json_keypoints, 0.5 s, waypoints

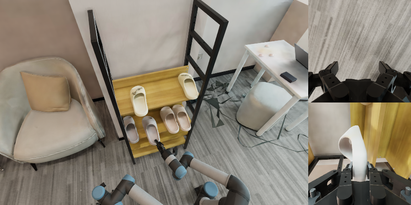R 379 103 544, 94 32 -10, -9 -3 -100, 25. L 142 545 323, 0 0 -100, 40 -92 0, 85. Camera -141 278 1714, 60 -18 -78, -29 -96 0
{"right": {"points": [265.4, 64.6, 555.8, 380.7, 103.3, 566.7, 376.6, 102.0, 521.9]}, "left": {"points": [143.0, 545.0, 442.7, 163.3, 496.8, 322.7, 121.7, 593.1, 322.8]}}

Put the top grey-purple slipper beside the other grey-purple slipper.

{"right": {"points": [296.1, 82.8, 538.4, 410.2, 121.3, 536.7, 408.4, 120.7, 516.8]}, "left": {"points": [143.0, 545.0, 442.7, 163.3, 496.8, 322.7, 121.8, 593.1, 322.8]}}
